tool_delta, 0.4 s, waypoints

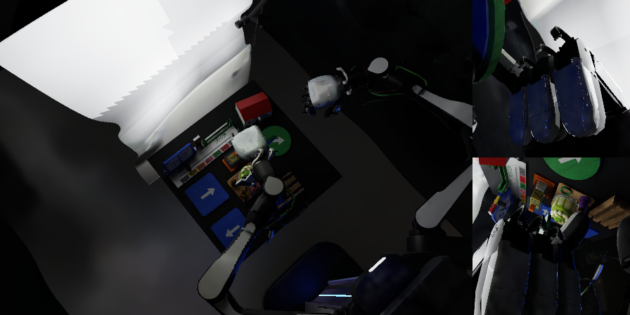R 267 1231 507, -4 79 -61, 100 1 -6, 24, tips 40 97 67, 43 46 72, 23 74 5, 38 72 -9, 49 71 -26. L 75 1204 392, 56 67 49, -59 -9 80, 6, tips 35 -88 71, 34 -55 72, 17 -76 7, 31 -76 -4, 42 -79 -24. Camera 1392, 0 96 28, 100 0 0

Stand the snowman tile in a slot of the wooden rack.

R500500500500500500506t500500500i500500500 L521374519505491496494t500500500i500500500m500500500
